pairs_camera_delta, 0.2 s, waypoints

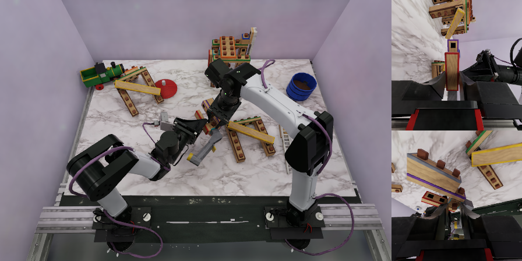R 70 -35 809, -11 33 94, 81 58 -11, 31. L 24 -28 831, 46 -73 50, 20 -47 -86, 31. Camera 848, 0 -48 -88

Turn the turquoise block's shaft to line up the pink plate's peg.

R: position x=+1 y=+0 z=-3 rotation rx=+0.0 ry=-0.2 rz=-0.1 grip=-1 | L: position x=+0 y=+0 z=+2 rotation rx=-0.5 ry=-0.6 rz=+0.1 grip=-31
